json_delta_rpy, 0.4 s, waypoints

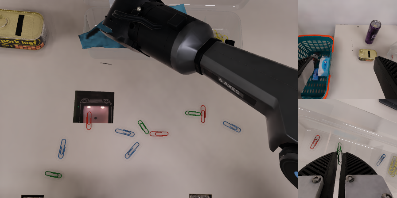R 358 -34 72, 45 -2 -89, 27 -95 16, 6. L 213 290 338, 80 0 -60, 1 -100 2, 94. Camera 7 -11 699, 34 -7 -94, -1 -100 7

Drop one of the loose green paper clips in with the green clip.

{"right": {"position": {"x": -0.4, "y": 1.2, "z": -16.2}, "rotation": {"roll": 0.8, "pitch": -0.4, "yaw": 0.0}, "grip": 0.23}, "left": {"position": {"x": 0.0, "y": -0.1, "z": 0.0}, "rotation": {"roll": -0.1, "pitch": -0.1, "yaw": 0.0}}}
